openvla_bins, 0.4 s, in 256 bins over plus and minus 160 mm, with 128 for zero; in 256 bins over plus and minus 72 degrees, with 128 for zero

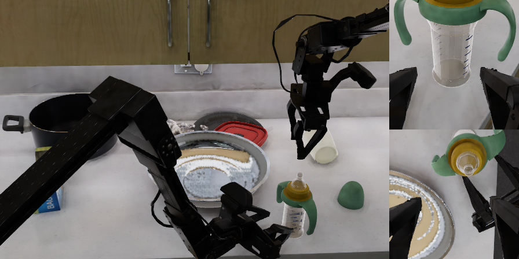R 209 30 863, 1 87 50, -2 50 -87, 65. L 174 197 908, 78 -9 62, 60 40 -69, 61. Camera 670, 0 -87 -49

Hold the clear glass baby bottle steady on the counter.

128 128 129 128 160 146 255 144 127 141 128 128 128 235
